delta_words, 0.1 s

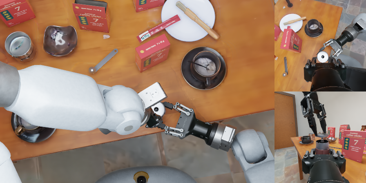R 48 1187 200, -92 12 38, 38 0 93, 52. L 50 1117 193, 29 94 17, 50 0 -87, 51. Camera 1273, 0 98 21, 100 0 0

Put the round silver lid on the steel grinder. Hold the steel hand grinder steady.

R left 1 down 2 tipaway 0 close 41 L away 1 tipaway 0 close 42
